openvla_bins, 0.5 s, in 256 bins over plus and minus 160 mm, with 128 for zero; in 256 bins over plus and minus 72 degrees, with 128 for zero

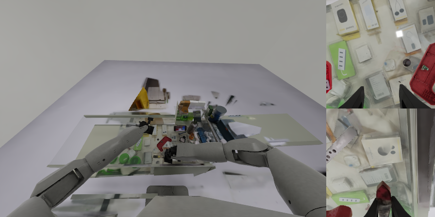R 29 445 817, -22 62 75, -19 73 -66, 15. L -121 200 829, 10 34 93, 96 21 -18, 37. Base. Camera 941, 1 -66 -75

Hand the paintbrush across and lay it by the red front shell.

132 94 127 134 140 157 0 150 122 127 131 131 130 106 128 128 128
